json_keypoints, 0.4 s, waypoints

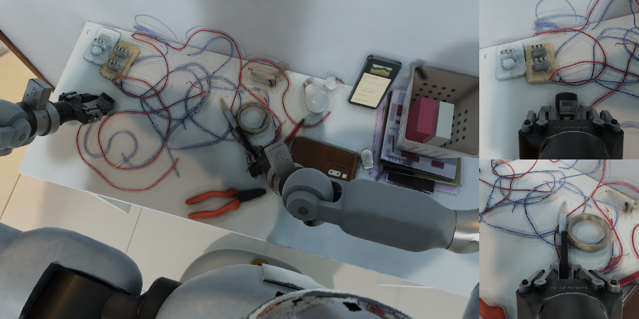R 382 113 13, 45 46 -76, 71 -70 0, 21. L 401 519 22, 61 -22 -76, -34 -94 0, 50. Camera 75 59 971, 27 8 -96, 27 -96 0
{"right": {"points": [327.6, 58.0, 104.8, 367.1, 127.6, 13.1, 396.0, 99.2, 13.0]}, "left": {"points": [328.4, 545.8, 113.9, 389.4, 486.1, 22.5, 413.3, 551.9, 22.4]}}

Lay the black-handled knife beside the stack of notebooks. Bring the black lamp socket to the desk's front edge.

{"right": {"points": [327.9, 58.5, 104.6, 375.0, 120.9, 13.0, 389.2, 106.9, 12.9]}, "left": {"points": [329.5, 547.1, 114.6, 399.0, 511.1, 23.0, 405.9, 529.8, 23.1]}}
